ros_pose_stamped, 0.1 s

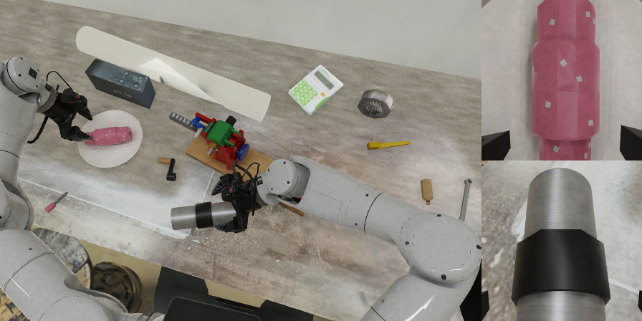R 317 79 80, -24 66 -71, 94 34 0, 87. L 461 514 96, 11 -24 -96, -92 -38 -1, 72. Camera 105 -29 965, 38 9 -92, 23 -97 0
right_pose: {position: {x: 0.3167, y: 0.0792, z: 0.0796}, orientation: {x: -0.529, y: -0.758, z: -0.220, w: 0.312}}
right_gripper: {position: 0.0870}
left_pose: {position: {x: 0.4612, y: 0.5139, z: 0.0962}, orientation: {x: 0.823, y: -0.552, z: 0.113, w: 0.072}}
left_gripper: {position: 0.0723}

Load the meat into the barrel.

right_pose: {position: {x: 0.3113, y: 0.0956, z: 0.0612}, orientation: {x: -0.529, y: -0.758, z: -0.220, w: 0.312}}
right_gripper: {position: 0.0876}
left_gripper: {position: 0.0728}
